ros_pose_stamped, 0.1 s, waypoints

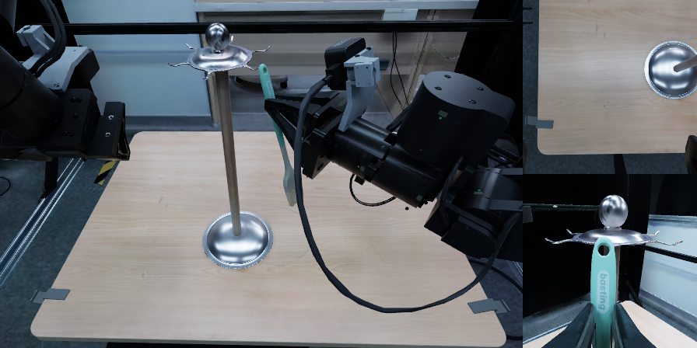R 312 112 353, 59 80 12, 80 -60 0, 13. L 274 356 309, 48 0 -88, 0 -100 0, 98. Camera -41 118 557, 74 4 -67, 3 -100 -2
right_pose: {position: {x: 0.3119, y: 0.1119, z: 0.3529}, orientation: {x: -0.592, y: -0.297, z: -0.669, w: 0.336}}
right_gripper: {position: 0.0129}
left_pose: {position: {x: 0.2739, y: 0.3556, z: 0.3092}, orientation: {x: -0.969, y: -0.002, z: -0.247, w: 0.000}}
left_gripper: {position: 0.0982}

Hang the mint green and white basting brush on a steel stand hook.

right_pose: {position: {x: 0.3142, y: 0.1122, z: 0.3562}, orientation: {x: -0.597, y: -0.291, z: -0.671, w: 0.329}}
right_gripper: {position: 0.0064}
left_pose: {position: {x: 0.2738, y: 0.3556, z: 0.3093}, orientation: {x: -0.969, y: -0.002, z: -0.247, w: 0.000}}
